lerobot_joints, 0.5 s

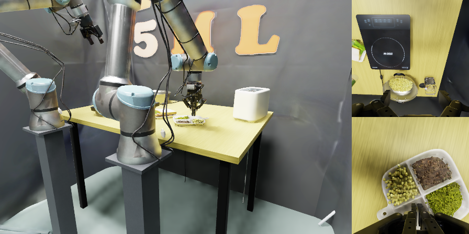R joints 79 -79 123 -134 -90 -24, 481 -260 47, 0 0 -100, -24 97 0, 5. L joints 73 -126 111 -104 -83 -16, 381 361 424, 49 -2 -87, -1 100 -3, 88. Camera -479 -763 311, 81 52 -25, 54 -84 0
{"right_j1.pos": 79.1, "right_j2.pos": -78.7, "right_j3.pos": 122.8, "right_j4.pos": -134.1, "right_j5.pos": -90.0, "right_j6.pos": -24.5, "right_grip.pos": 6, "left_j1.pos": 72.7, "left_j2.pos": -125.6, "left_j3.pos": 111.2, "left_j4.pos": -104.0, "left_j5.pos": -82.8, "left_j6.pos": -16.2, "left_grip.pos": 100}

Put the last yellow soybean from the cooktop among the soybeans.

{"right_j1.pos": 72.3, "right_j2.pos": -82.3, "right_j3.pos": 129.5, "right_j4.pos": -137.3, "right_j5.pos": -90.0, "right_j6.pos": -31.3, "right_grip.pos": 0, "left_j1.pos": 72.7, "left_j2.pos": -125.6, "left_j3.pos": 111.2, "left_j4.pos": -104.0, "left_j5.pos": -82.8, "left_j6.pos": -16.2, "left_grip.pos": 100}
